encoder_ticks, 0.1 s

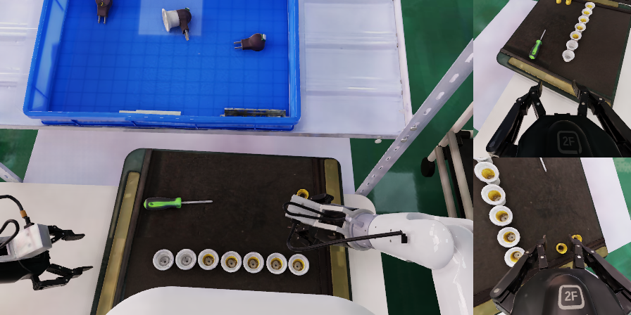R joints 70 -61 -42 57 -112 -61 22, 522 -146 99, 32 39 -86, 93 -27 23, 43. L joints -62 32 36 -41 68 77 11, 393 307 154, 33 -58 -74, -89 -45 -4, 65. Camera 222 -29 1033, 43 3 -90, 7 -100 0
2846,1355,1570,2693,778,1355,2295,43,1343,2411,2463,1583,2823,2926,2174,65

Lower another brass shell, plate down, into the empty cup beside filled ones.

2860,1343,1605,2615,774,1354,2476,44,1342,2412,2462,1584,2823,2927,2174,66
